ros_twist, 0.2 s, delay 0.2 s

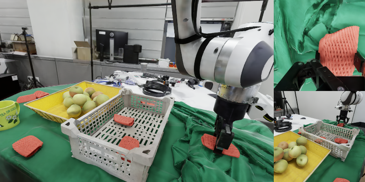R 521 -402 63, 4 0 -100, -100 2 -4, 61. Camera 93 -297 357, 86 38 -34, 42 -91 5

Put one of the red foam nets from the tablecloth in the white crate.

twist: {linear: {x: 0.002, y: 0.032, z: 0.238}, angular: {x: -0.01, y: 0.03, z: 0.00}}
gripper: {position: 0.021}
